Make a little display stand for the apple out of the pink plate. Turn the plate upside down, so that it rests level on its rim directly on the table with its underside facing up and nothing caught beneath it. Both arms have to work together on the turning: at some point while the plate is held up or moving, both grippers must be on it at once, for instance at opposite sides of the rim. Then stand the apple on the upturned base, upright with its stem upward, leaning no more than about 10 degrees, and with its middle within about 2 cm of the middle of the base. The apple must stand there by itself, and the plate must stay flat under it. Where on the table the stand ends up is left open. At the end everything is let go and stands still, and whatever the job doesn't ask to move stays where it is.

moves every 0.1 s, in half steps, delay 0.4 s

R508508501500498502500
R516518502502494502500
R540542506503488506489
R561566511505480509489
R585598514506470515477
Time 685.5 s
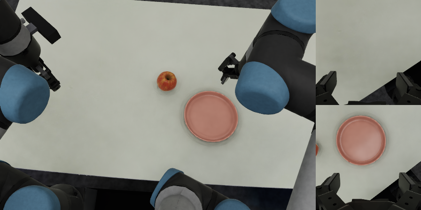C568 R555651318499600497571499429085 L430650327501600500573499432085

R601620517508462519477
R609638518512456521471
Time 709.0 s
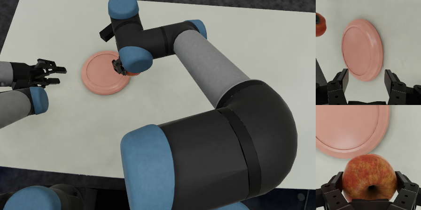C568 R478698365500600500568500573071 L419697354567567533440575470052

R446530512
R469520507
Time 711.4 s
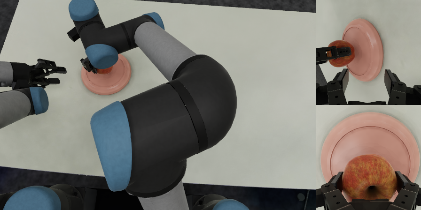C568 R453709372500600500568500573071 L419697354567567533440575470052

R502506496
R502504496
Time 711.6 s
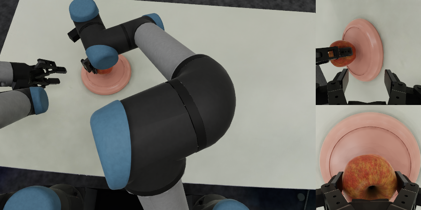C568 R453710372500600500568500573071 L419697354567567533440575470052

hold
hold
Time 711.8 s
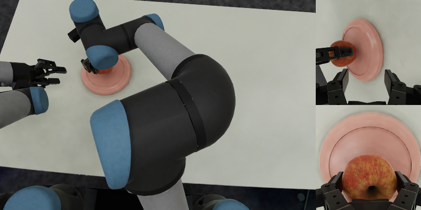C568 R453710372500600500568500573071 L419697354567567533440575470052

hold
R500498502500500500514
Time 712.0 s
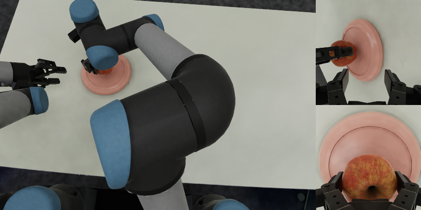C568 R453710372500600500568500573071 L419697354567567533440575470052

R500498502502500500514
R500496502502500500514
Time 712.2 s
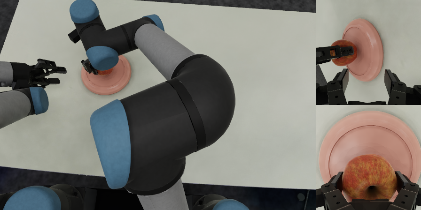C568 R453711372500600500568500573071 L419697354567567533440575470052

R500496502502500500514
R500486502500500500512
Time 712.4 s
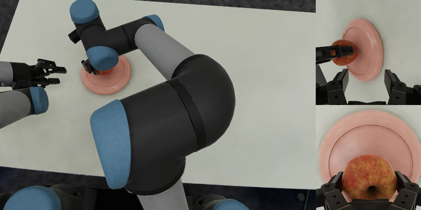C568 R453711371500600500568500573071 L419697354567567533440575470052

R500474500
R500456500
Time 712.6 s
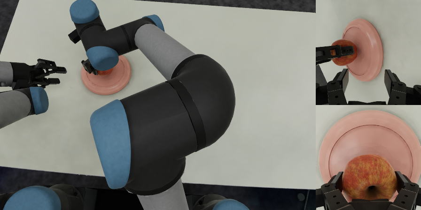C568 R453711371500600500568500573072 L419697354567567533440575470052

R500440500
R500412502
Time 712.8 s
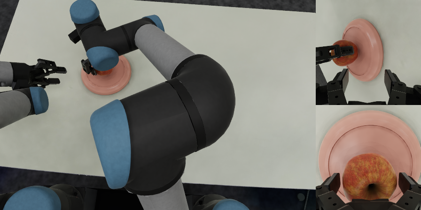C568 R453711372500600500568500573085 L419697354567567533440575470052

R500388502
R500370502
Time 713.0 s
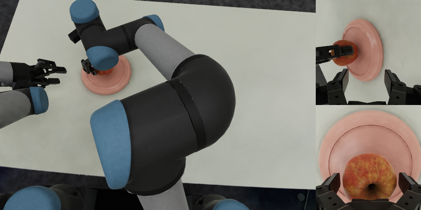C568 R453710371500600500568500573085 L419697354567567533440575470052

R500360502
R500376502
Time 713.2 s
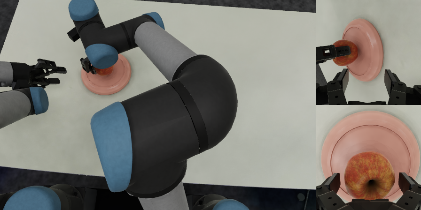C568 R453707371500600499568500573085 L419697354567567533440575470052

R500398500
R500428500
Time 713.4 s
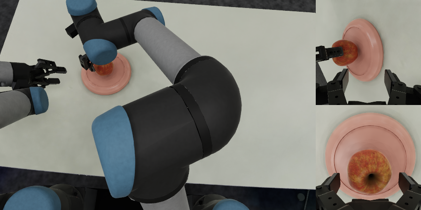C568 R453702371500600499568500573085 L419697354567567533440575470052

R500454500
R500472502
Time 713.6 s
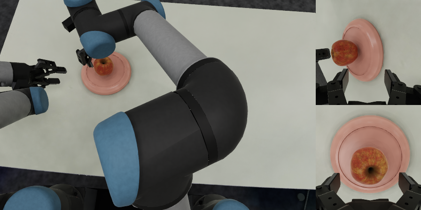C568 R453694372500600499568500573085 L419697354567567533440575470052

R500482502
R500486502
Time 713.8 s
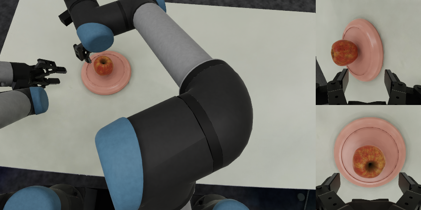C568 R453688372500600499568500573085 L419697354567567533440575470052

R500490502
R500494500
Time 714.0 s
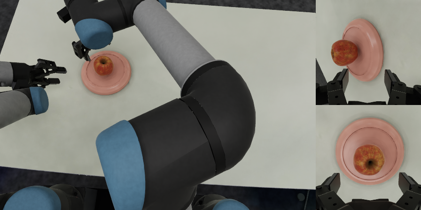C568 R453685371500600499568500573085 L419697354567567533440575470052

hold
hold
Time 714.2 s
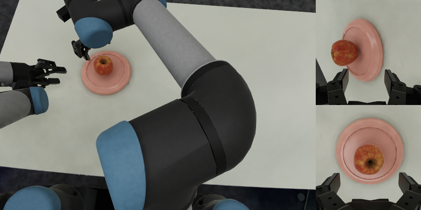C568 R453684372500600499568500573085 L419697354567567533440575470052

hold
hold
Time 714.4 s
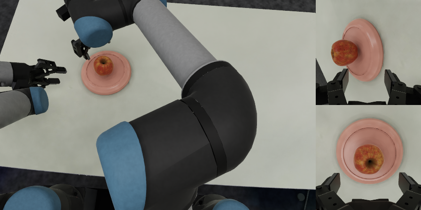C568 R453683372500600500568500573085 L419697354567567533440575470052

hold
hold
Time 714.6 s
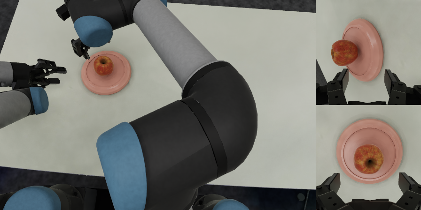C568 R453683372500600500568500573085 L419697354567567533440575470052

hold
hold
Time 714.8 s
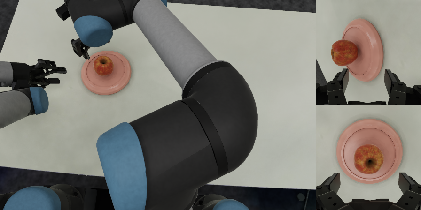C568 R453683372500600500568500573085 L419697354567567533440575470052

hold
hold
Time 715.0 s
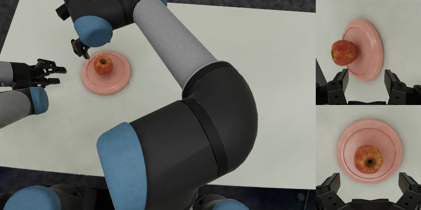C568 R453683372500600500568500573085 L419697354567567533440575470052

hold
hold
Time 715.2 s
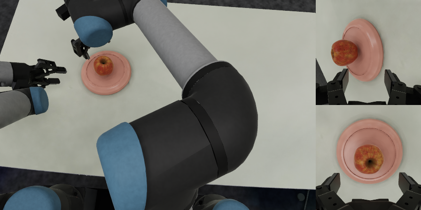C568 R453683372500600500568500573085 L419697354567567533440575470052

hold
hold
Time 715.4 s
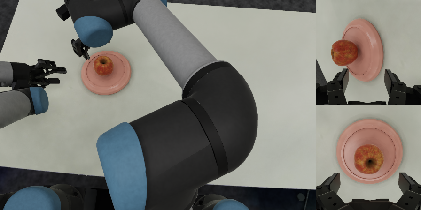C568 R453683372500600500568500573085 L419697354567567533440575470052

hold
hold
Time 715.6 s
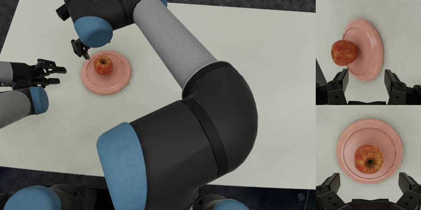C568 R453683372500600500568500573085 L419697354567567533440575470052

done
